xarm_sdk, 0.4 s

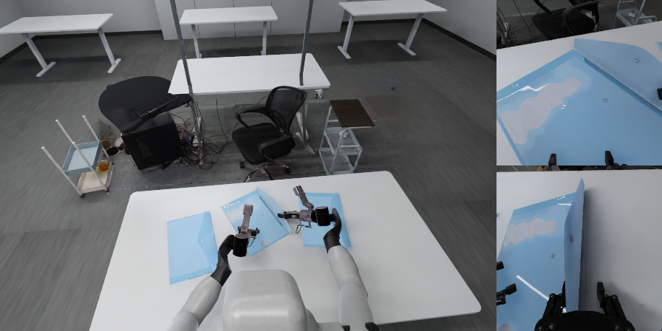R 632 -190 40, 53 56 -64, 42 -83 -38, 41. L 574 -2 19, 70 -19 -69, -26 -97 0, 71. Camera -85 33 1161, 70 -4 -71, -8 -100 -2
right.set_servo_cartesian([631.5, -190.0, 39.6, -149.5, -42.2, 5.5])
right.set_gripper_position(494)
left.set_servo_cartesian([574.2, -1.8, 18.6, 179.8, -46.3, -15.0])
left.set_gripper_position(850)

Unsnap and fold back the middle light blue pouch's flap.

right.set_servo_cartesian([640.4, -192.3, 47.8, -149.5, -42.7, 3.0])
right.set_gripper_position(360)
left.set_servo_cartesian([570.5, 0.4, 10.6, 179.7, -45.1, -14.9])
